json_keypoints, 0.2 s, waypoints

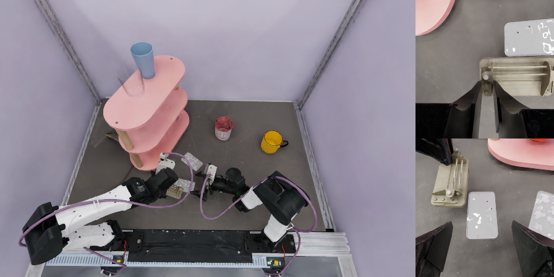R 225 2 68, 23 96 -16, 97 -24 -1, 78. L 201 140 83, 60 -7 -80, -28 -95 -13, 13. Camera -108 -36 973, 53 -1 -85, 1 -100 2
{"right": {"points": [197.1, -112.6, 88.2, 177.6, 14.0, 68.7, 272.5, -9.3, 68.0]}, "left": {"points": [129.6, 148.3, 178.7, 196.6, 124.8, 80.6, 205.7, 155.9, 84.8]}}

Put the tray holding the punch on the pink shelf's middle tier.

{"right": {"points": [196.7, -110.4, 84.2, 177.7, 16.0, 63.2, 272.4, -7.5, 62.3]}, "left": {"points": [128.7, 150.9, 179.1, 196.2, 135.7, 80.5, 201.8, 154.7, 83.4]}}
